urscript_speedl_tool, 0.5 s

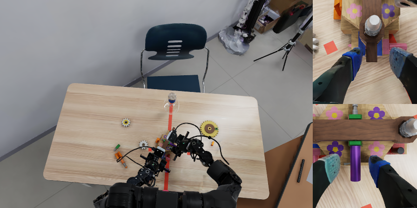R 99 1183 333, -46 84 28, 48 -2 88, 33. L 34 1184 273, 35 71 61, 88 -2 -48, 32. Camera 1249, 1 90 44, 100 -1 0

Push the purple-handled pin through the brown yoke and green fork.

speedl(in_tool([0.012, -0.001, -0.034, 0.00, 0.00, 0.04]), a=5) # right
rq_move(156) # right
speedl(in_tool([0.010, -0.008, -0.038, 0.00, -0.01, 0.00]), a=5) # left
rq_move(158) # left
